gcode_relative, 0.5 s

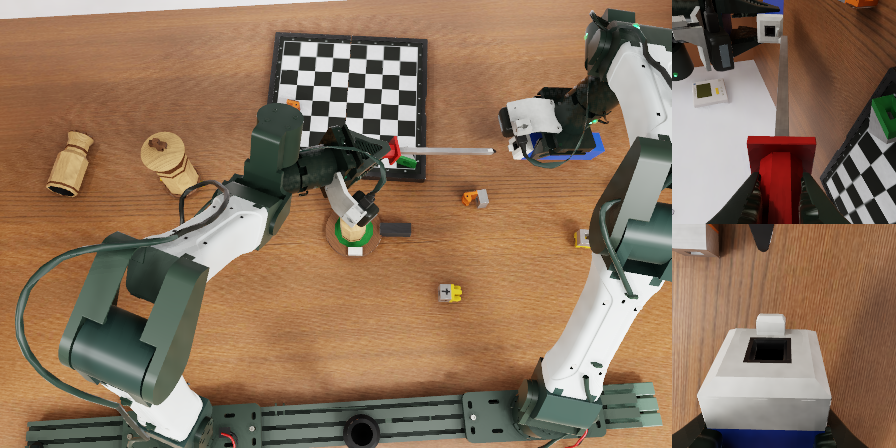R 409 -303 79, -1 27 -96, 100 9 2, 34. L 375 -45 153, 34 -88 -33, -4 34 -94, 20. Camera 8 26 895, 33 0 -94, -5 -100 -1

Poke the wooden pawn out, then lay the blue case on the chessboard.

T1 G91 G1 X-0.9 Y11.0 Z-6.5 A-0.8 B0.3 C0.4 S0.0
T2 G91 G1 X0.0 Y0.3 Z0.0 A0.0 B0.0 C0.0 S0.0
